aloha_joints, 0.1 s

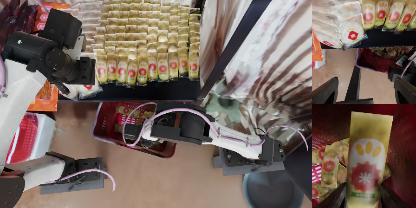R joints 73 150 73 -19 24 110, 163 -3 -182, 36 -20 -91, -57 -82 -4, 35. L joints -23 80 80 -77 -3 -16, 254 212 222, 22 -3 -97, -12 -99 0, 62. Camera -25 25 840, 27 -3 -96, -10 -100 0
[-0.408, 1.399, 1.395, -1.350, -0.058, -0.281, 0.69, 1.272, 2.618, 1.277, -0.325, 0.412, 1.916, 0.39]

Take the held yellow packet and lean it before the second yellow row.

[-0.519, 1.482, 1.396, -1.346, -0.080, -0.399, 0.64, 1.324, 2.522, 1.244, -0.401, 0.495, 1.929, 0.36]
